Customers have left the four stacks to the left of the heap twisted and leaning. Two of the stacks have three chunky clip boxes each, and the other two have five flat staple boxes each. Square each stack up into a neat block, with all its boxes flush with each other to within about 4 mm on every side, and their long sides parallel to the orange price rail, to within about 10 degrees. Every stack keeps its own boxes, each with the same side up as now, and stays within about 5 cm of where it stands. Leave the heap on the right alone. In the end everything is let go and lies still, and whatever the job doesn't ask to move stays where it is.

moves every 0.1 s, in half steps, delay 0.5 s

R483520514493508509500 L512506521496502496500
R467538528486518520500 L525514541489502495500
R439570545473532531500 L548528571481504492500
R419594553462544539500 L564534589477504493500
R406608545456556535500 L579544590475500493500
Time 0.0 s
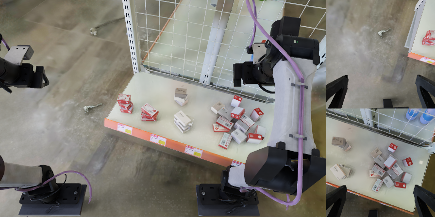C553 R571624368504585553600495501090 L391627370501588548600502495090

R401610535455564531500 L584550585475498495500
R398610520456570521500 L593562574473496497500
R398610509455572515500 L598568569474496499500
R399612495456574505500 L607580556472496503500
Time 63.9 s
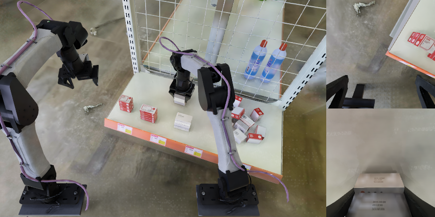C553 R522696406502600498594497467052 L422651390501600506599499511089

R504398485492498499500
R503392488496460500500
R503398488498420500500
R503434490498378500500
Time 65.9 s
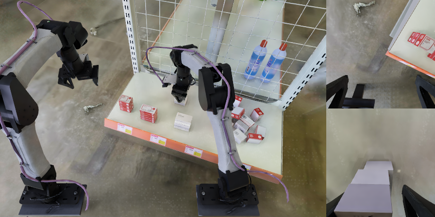C553 R524691413501600499530500595049 L422651390501600506599499511089

R498492504502496502526
R496492502502496502526
R496492502502496502515
R496492502
R498492504
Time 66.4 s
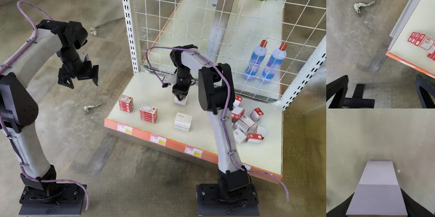C553 R524691413501600499530500595037 L422651390501600506599499511089

R498492504
R495510509506498503520
R494528515508498503520
R497536506506500503507
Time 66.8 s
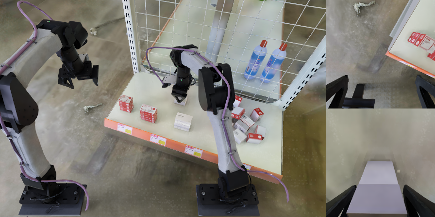C553 R524691413501600499529500596062 L422651390501600506599499511089

R498530502504500502500
R498516502504500502460
R497502506504500502460
R497496508504500502472
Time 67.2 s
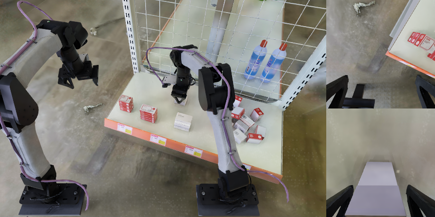C553 R524692413501600500529500596076 L422651390501600506599499511089

R498494504502500502491
R498494504502500502494
R498494504502500502494
R496494504502500502495
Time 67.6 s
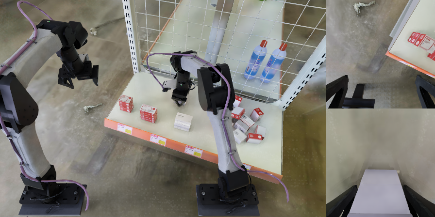C553 R524697412500600500529500596050 L422651390501600506599499511089

R496494504502500502527
R496496504502500502527
R498496500502500502517
R498496500
R498496500
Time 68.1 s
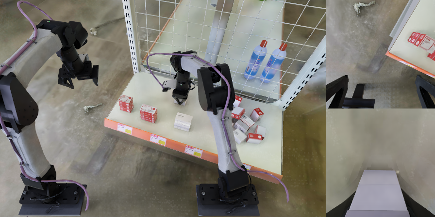C553 R524697412500600501529499596037 L422651390501600506599499511089

R498494500
R496492500
R498492500
R498492500
